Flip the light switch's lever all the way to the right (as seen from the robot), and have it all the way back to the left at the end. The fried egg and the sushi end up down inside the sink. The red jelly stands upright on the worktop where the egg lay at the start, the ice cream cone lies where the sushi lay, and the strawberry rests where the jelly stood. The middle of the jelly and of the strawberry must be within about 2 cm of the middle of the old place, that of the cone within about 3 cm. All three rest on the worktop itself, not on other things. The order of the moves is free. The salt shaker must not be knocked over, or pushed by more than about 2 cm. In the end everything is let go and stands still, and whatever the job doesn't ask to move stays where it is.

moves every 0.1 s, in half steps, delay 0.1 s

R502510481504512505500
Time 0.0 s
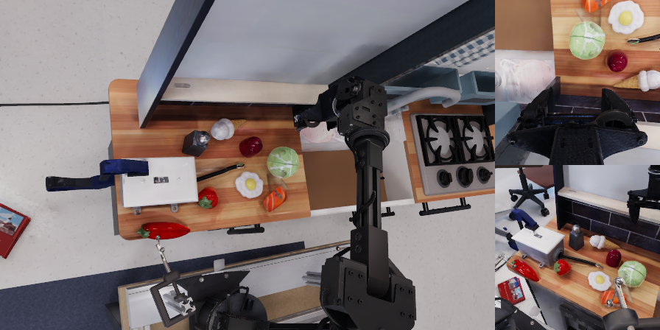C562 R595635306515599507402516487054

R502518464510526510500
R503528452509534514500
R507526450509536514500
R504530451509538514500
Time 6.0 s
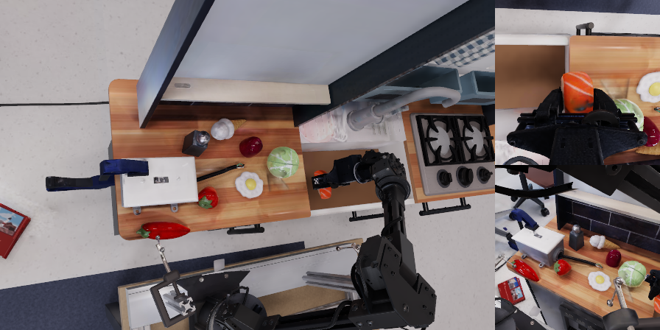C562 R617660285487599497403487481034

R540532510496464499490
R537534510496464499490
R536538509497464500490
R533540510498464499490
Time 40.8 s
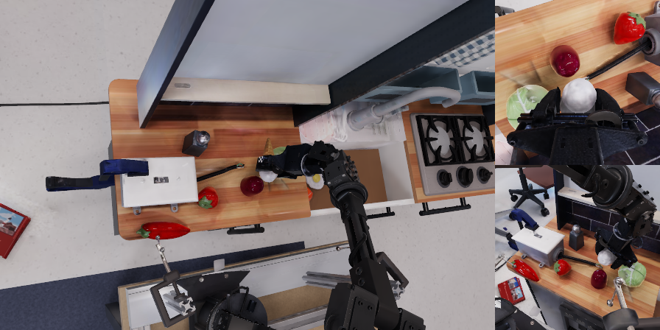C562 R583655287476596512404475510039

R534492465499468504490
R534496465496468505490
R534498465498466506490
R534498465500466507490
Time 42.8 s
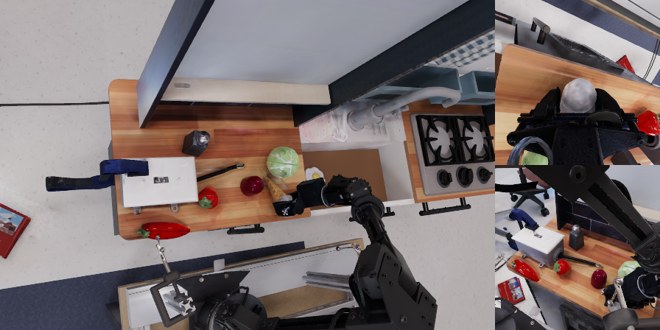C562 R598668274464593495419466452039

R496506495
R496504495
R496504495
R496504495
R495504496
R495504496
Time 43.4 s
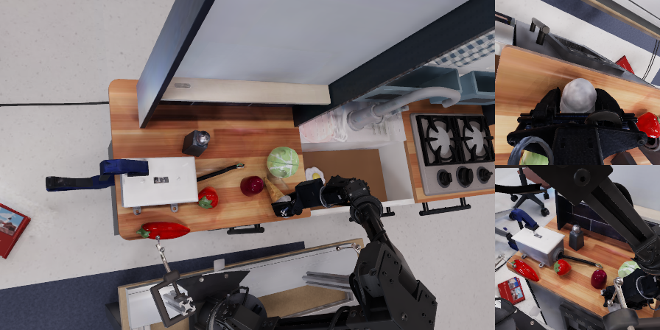C562 R597669273463593494420465452039

hold
hold
hold
hold
R498500499500500500516
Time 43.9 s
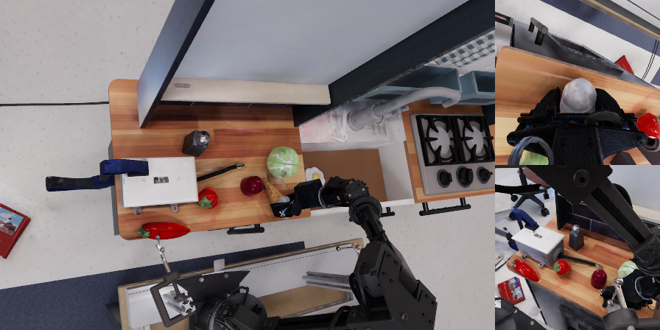C562 R597669273463593494420465452039

R500500500500500500516
R500500500500500500511
hold
hold
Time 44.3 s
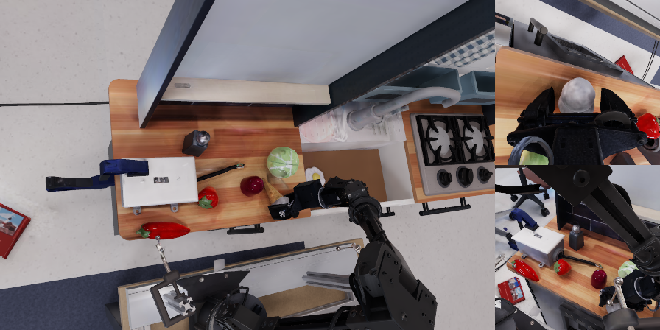C562 R597669273463593494420465452052

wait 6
R512464504506492495500
R523428510513484490500
R500424507512482487500
R475436504512482487500
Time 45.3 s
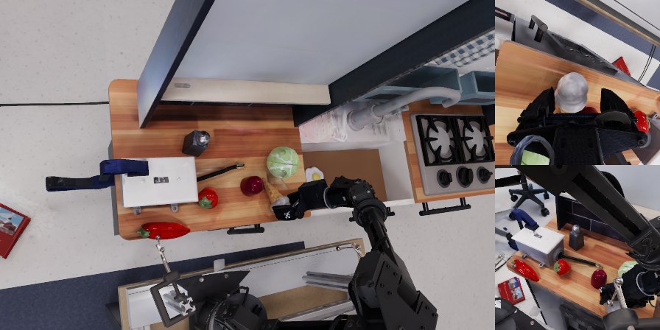C562 R597663273465594496422468447052

R449456502511482488495
R430472503511482488495
R439486502510484490500
R440494503511486488500
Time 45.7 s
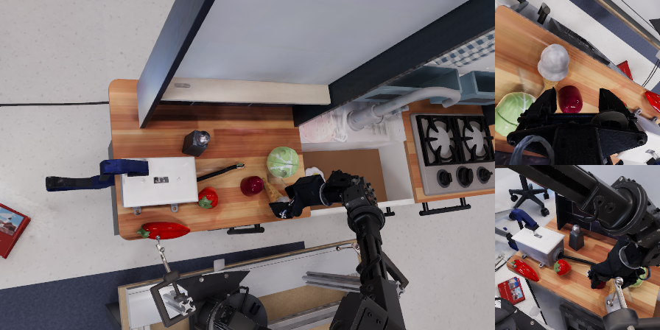C562 R589655274473596501427480434048

R432502501510484487500
R433504500508482489500
R434506501508482489500
R441508498508486489500
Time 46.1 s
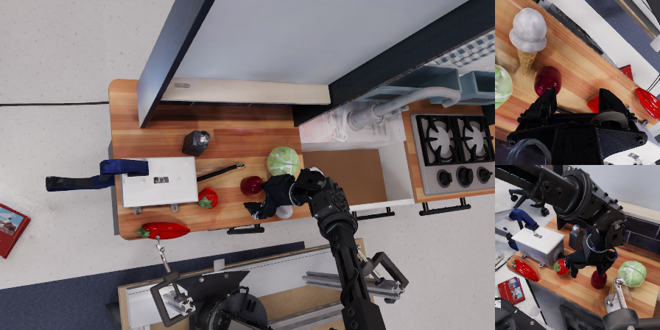C562 R577656275480598505433489427048

R447508498507486490500
R458508499506488492500
R473504500504492495500
R478504499501494496500
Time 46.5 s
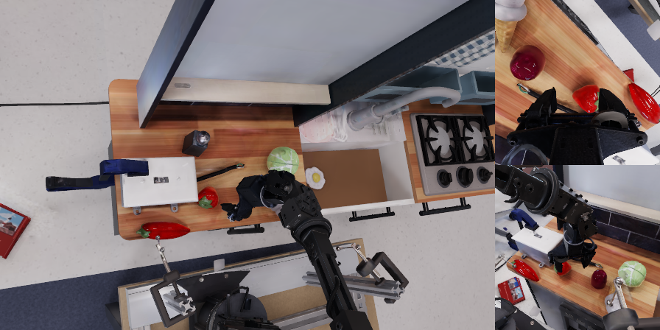C562 R568658275484599507438496422048

R481506498501494496500
R481506498501494496500
R484506498501496496500
R486504499501496496500
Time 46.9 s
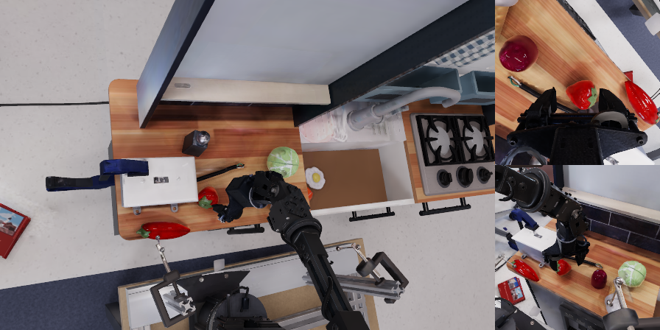C562 R564659275486599508441498420048

R484506498501496496500
R486506499
R488504499501496498500
R494502498
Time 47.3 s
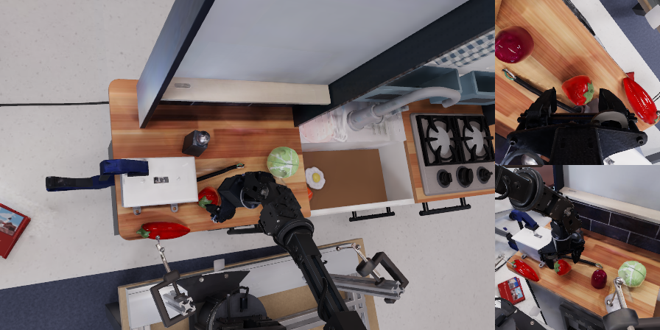C562 R561660275488599509442501418048

hold
hold
hold
R500514500500498497500
R502526501
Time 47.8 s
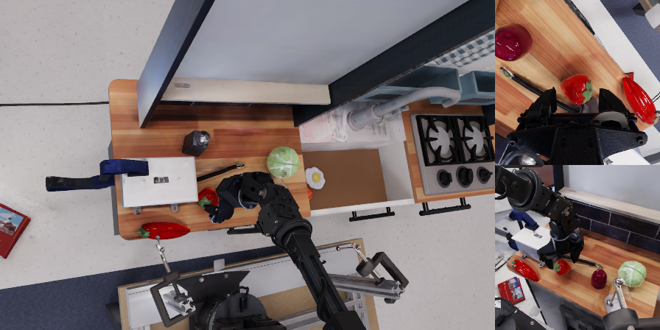C562 R561660275488599510443501418048

R497532500
R493528500499500502500
R493524500499502502500
R494514498
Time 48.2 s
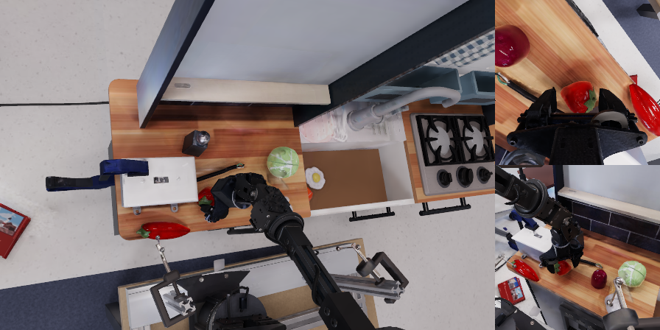C562 R561666275489599510442502418048

R497512500
R497514500
R496516499
R496516499
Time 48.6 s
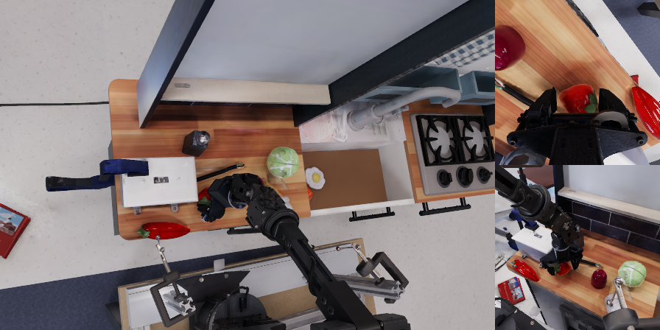C562 R560668275489599510442502419048

R497516500
R498510499
R498504499499498502475
R498500499499498502475
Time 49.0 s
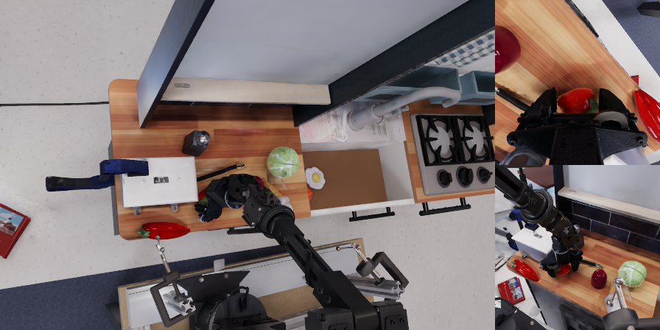C562 R560671276489599509442501419046

R498500499500500500481
R500500500500500500482
R500500500500500500482
R498500499500500500482
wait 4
R513464510501494498490
R524430521504488498490
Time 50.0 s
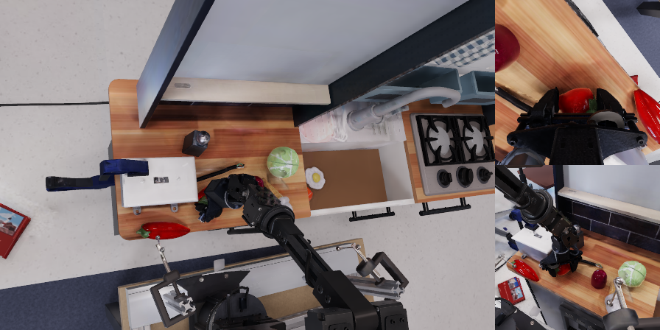C562 R560670275489599508443500418042

R540432540506486499490
R553450560506490499490
R552470551501494498490
R550488550498492499490
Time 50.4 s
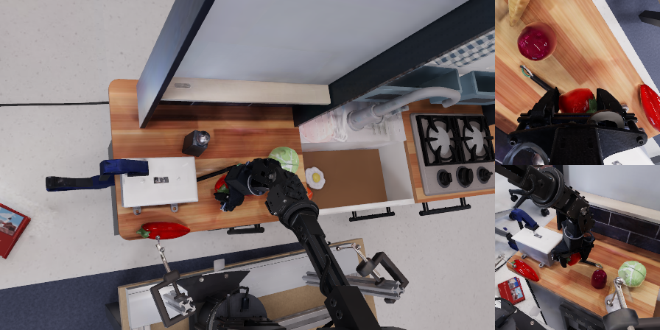C562 R566660281488599508450501413042

R552498557498490499490
R554504561498490499490
R537502540
R534512538500494500490
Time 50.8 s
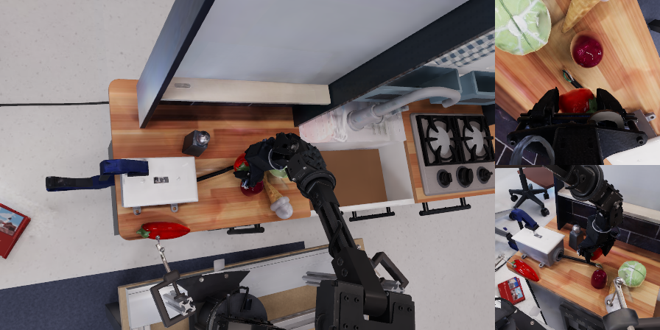C562 R575660291487599507456500410042

R534518541500492500490
R536522542500494500490
R529518534
R524512528500496500490
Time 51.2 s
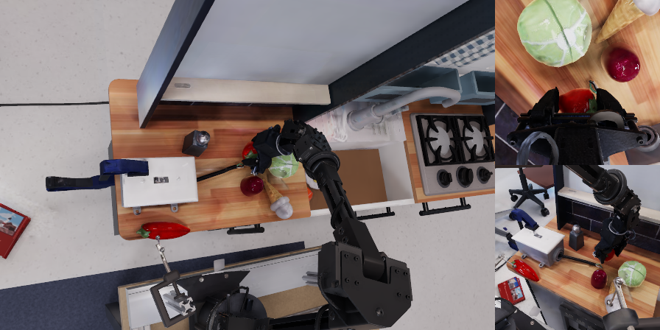C562 R580664299487599506461500408042

R517512520
R512512514
R509512512503498500490
R510510513
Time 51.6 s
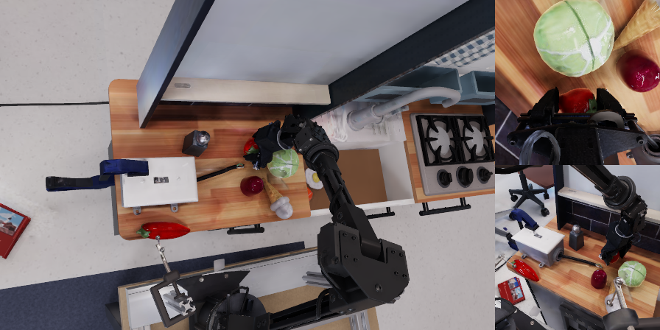C562 R582667301486599504464499407042

R510510513
R510510513503498500490
R509508514
R509502512
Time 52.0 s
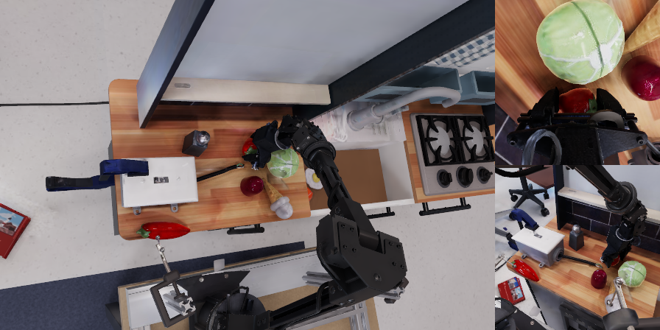C562 R582670302486599504466499406042

R507498510
R507498508
R507498508
R507498508
R507498508
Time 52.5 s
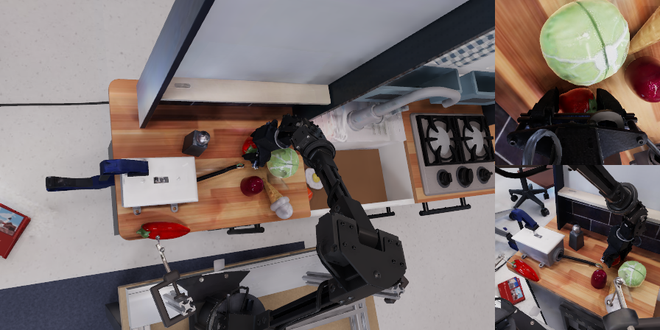C562 R583670302487599505466500406042

R505498506
R505498504
hold
hold
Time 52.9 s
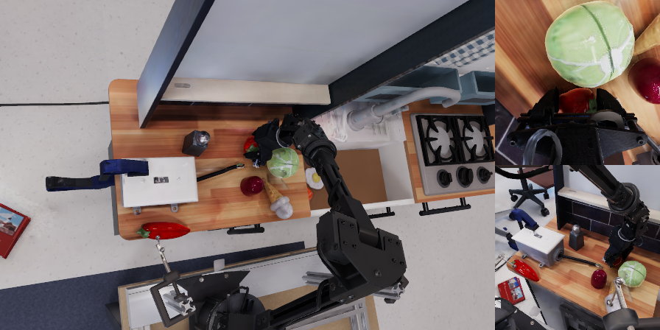C562 R583670303487599505465500406042

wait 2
R500498500501500498514
R498500499500500500512
R500500500500500500509
hold
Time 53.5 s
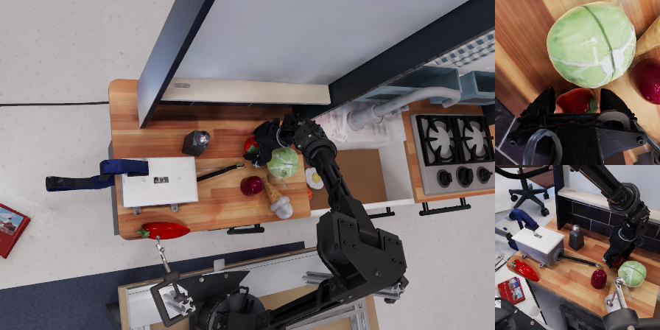C562 R583670303487599506465501406052

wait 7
R493460492497512498500
R488420483495522496500
R458410466494528495474
R428416453494532495474
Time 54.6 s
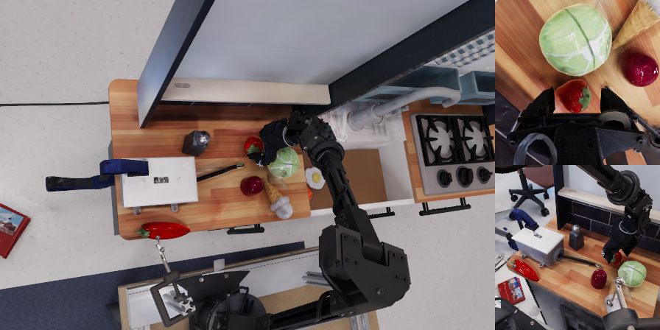C562 R583662302489599506453500412047

R421446456494524495482
R426470459495520496495
R432480461494520498500
R451486468494512498500
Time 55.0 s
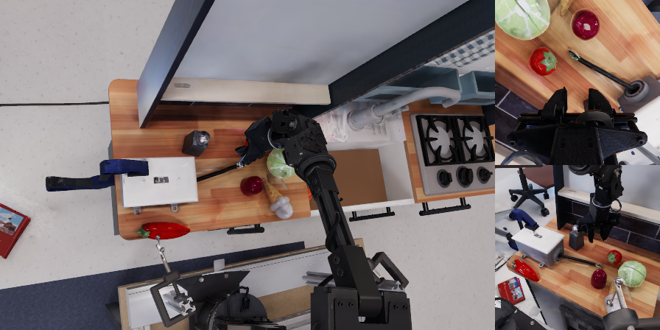C562 R569651295493600506435499424025

R450490470495512496500
R439496464495520496500
R428496459494518495500
R450498467495510496500
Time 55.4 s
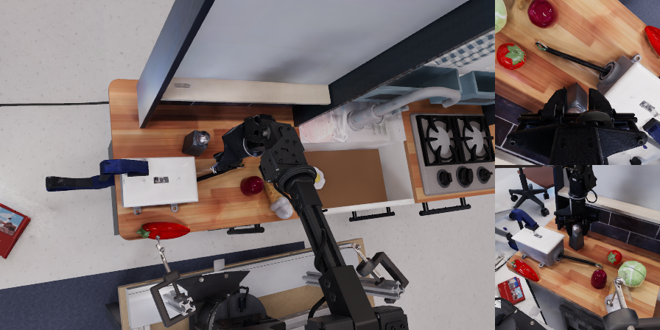C562 R558649290495600504425499434025

R449500472497510498500
R440504467497518498500
R429508464498518496500
R450506473498510496500
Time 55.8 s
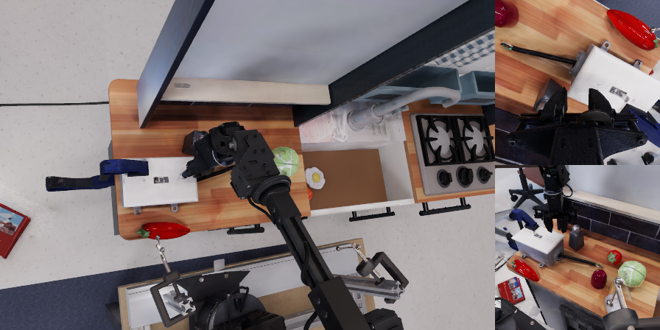C562 R546649285497600503417499445025

R461512476495508496500
R464518478495512496500
R465520476496510495500
R472518481496508495500
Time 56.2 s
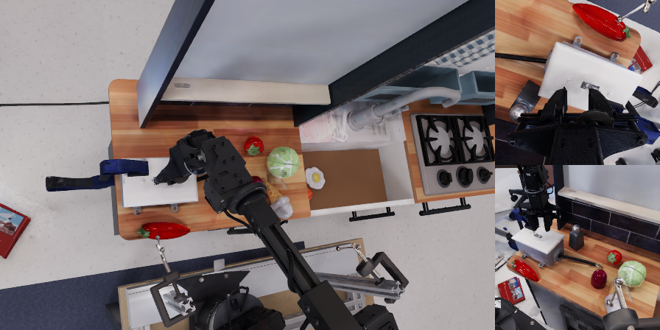C562 R538650282498600503412500453025

R479518482495506496500
R485514486
R493514490
R498520493
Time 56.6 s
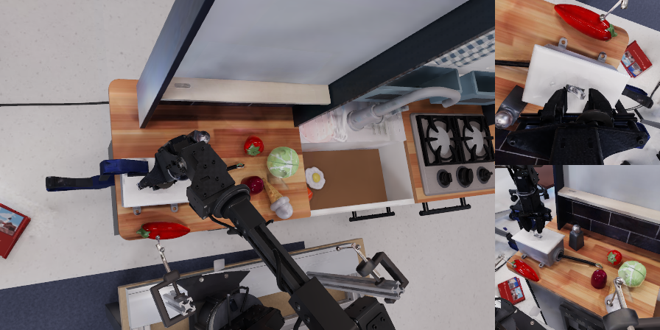C562 R534652280499600502410500456025

R502522494
R503522492
R502522491
R502516494
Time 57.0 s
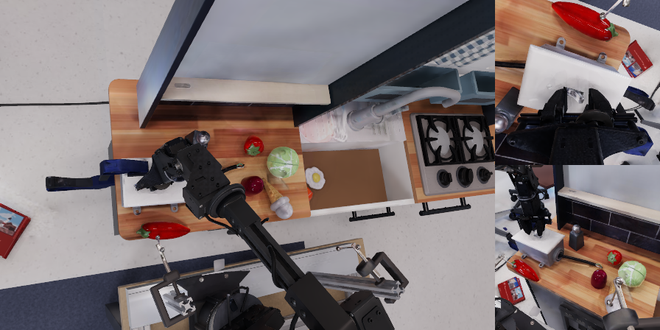C562 R534654280499600502410500456025

R502510494
R502506494
R502506494
R502506494
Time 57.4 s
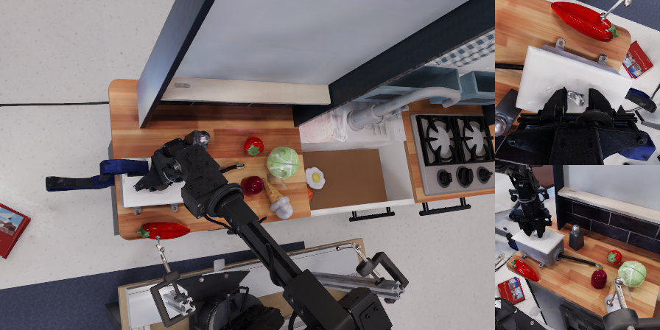C562 R534655279499600501410500457025

R501504496
hold
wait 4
R510496503503502500500
R520492507
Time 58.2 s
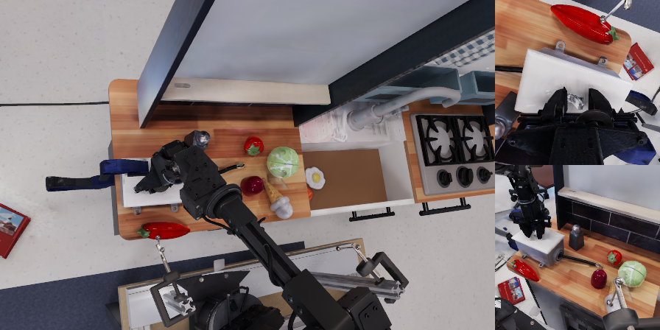C562 R534656279500600501410501456025

R515492506
R516496505
R519498504
R521498506
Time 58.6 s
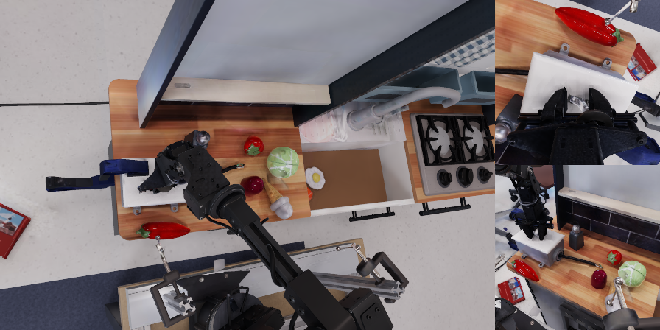C562 R536656279501600501409501458025

R519496504
R518496503
R519496504
R514496505
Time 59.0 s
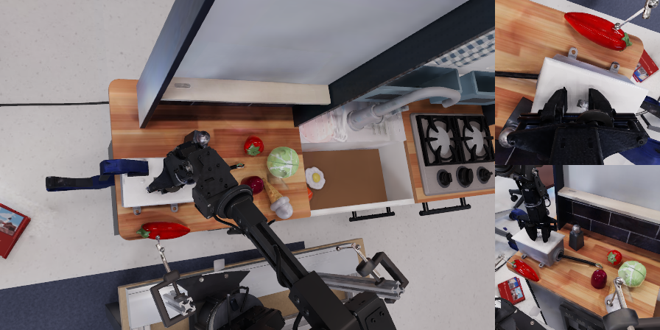C562 R539656279501600500410501457025

R509496504
R509498504
R509496504
R509496504
R509498504
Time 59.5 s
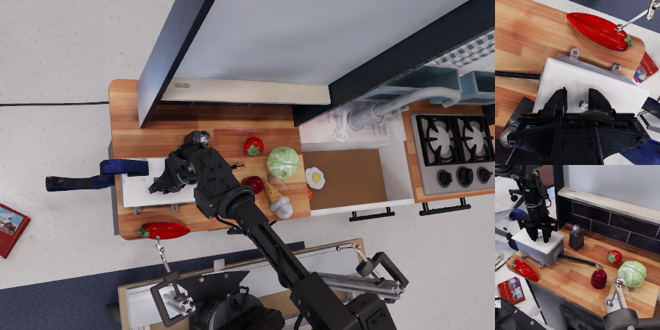C562 R539656279501600501410501457025

R508498503
R505498504
R505498504
R504498501
R503500502
hold
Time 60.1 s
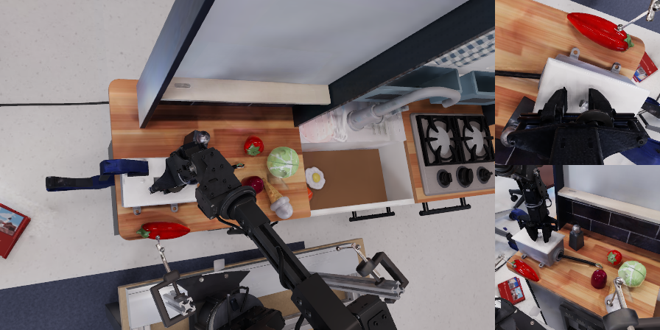C562 R539656279500600501410501456025

hold
R492500494
R480500487
R471500488
R466500489498496499500
R467500490498494499500
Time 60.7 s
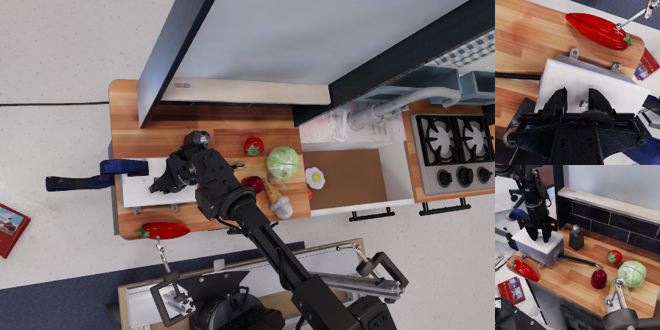C562 R539656279501600501409501459025

R466500489497494500500
R464500491
R466502489
R470500493
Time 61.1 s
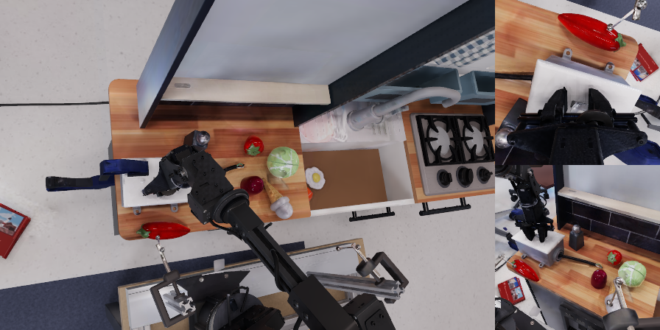C562 R537656278502600501409502459025

R470500493
R466498492
R463498490
R466500489497494500500
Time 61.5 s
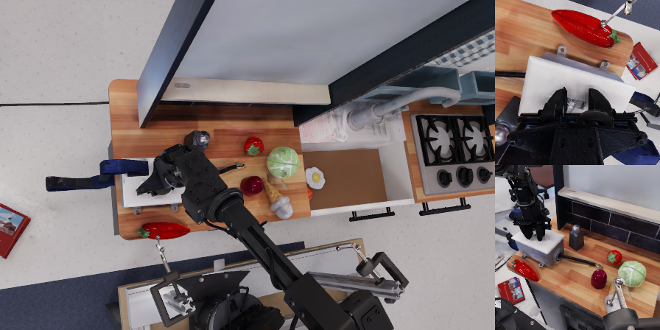C562 R534656278501600502409502459025

R473500490497494500500
R477500490
R477498490
R479498492
R480500490
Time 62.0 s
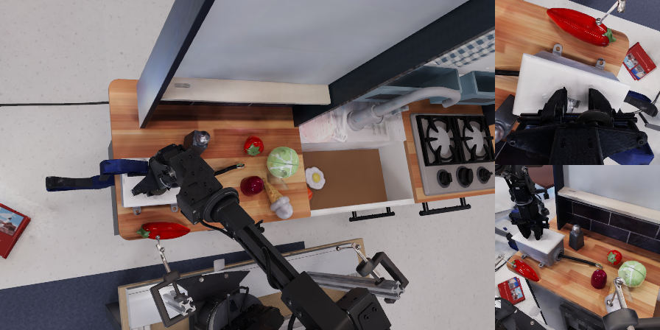C562 R533656278502600501409502459025

R479500492
R485498494
R492500497
R492500497
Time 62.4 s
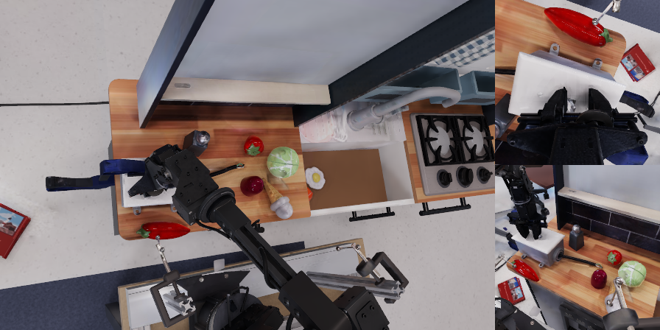C562 R532656277502600501410502457025

R492500497
R495500496
R497500498
R496500499
R496500499
hold
R515494496
R533490492500502500500
R532458497502504501506
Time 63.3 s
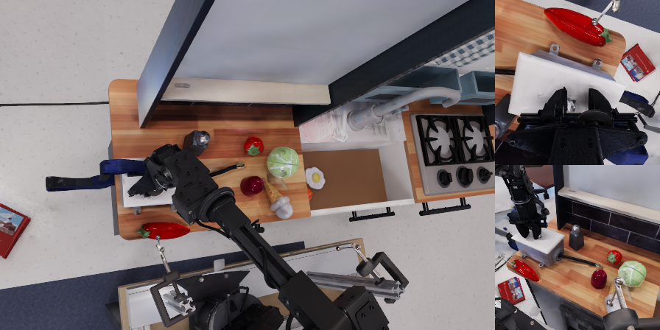C562 R532656277502600501410502457025

R529426504503504502507
R537420508503504502527
R546420512505506504523
R536450509503508502513
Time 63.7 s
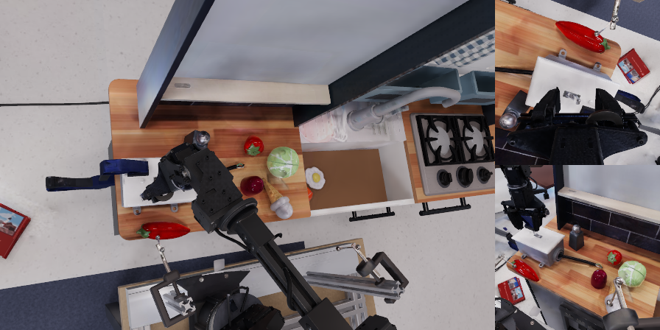C562 R536644275502600499410501455046

R521480508504506501500
R515496506
R515500506
R515498506
R515498506
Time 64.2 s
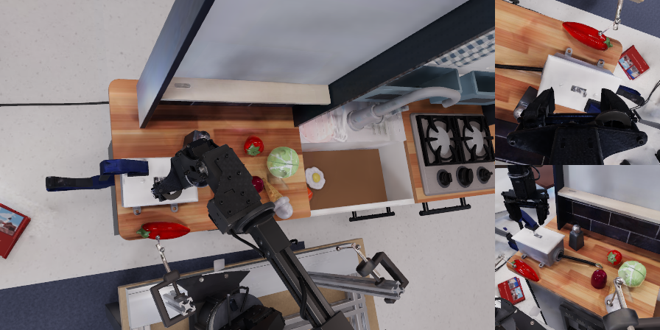C562 R538640276501600501410501457053

R512500504
R506500502
R504500501
hold
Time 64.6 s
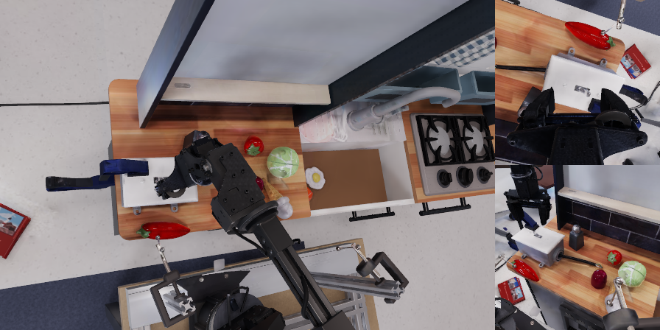C562 R539640276500600501409501458053

hold
hold
hold
hold
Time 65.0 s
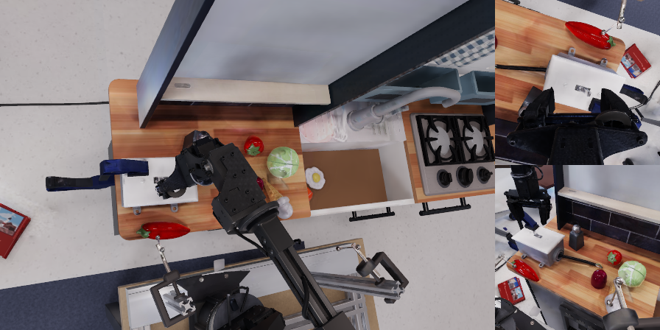C562 R539640276500600501409501458053

hold
hold
hold
hold
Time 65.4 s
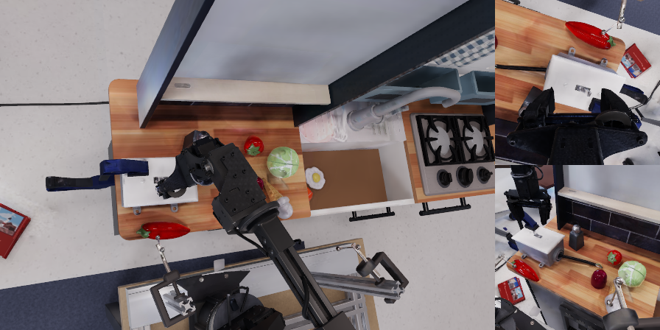C562 R539640276500600501409501458053

hold
hold
hold
hold
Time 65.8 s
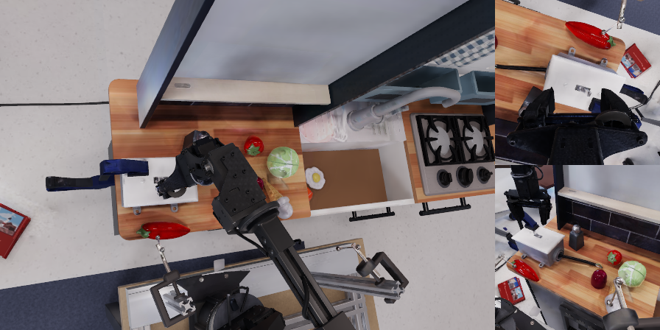C562 R539640276500600501409501458053

done
